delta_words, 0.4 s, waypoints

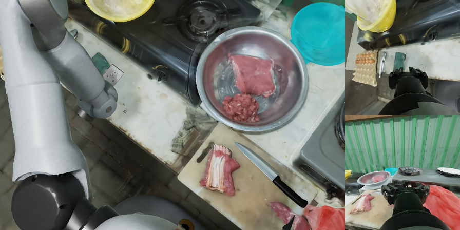R 341 1064 8, 48 25 84, 87 0 -50, 102. L -225 1259 427, -13 90 41, 76 36 -54, 27. Camera 1244, 0 97 26, 100 0 0

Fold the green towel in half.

L left 21 up 16 near 34 tipnear 4 ccw 1 tipright 4 open 1
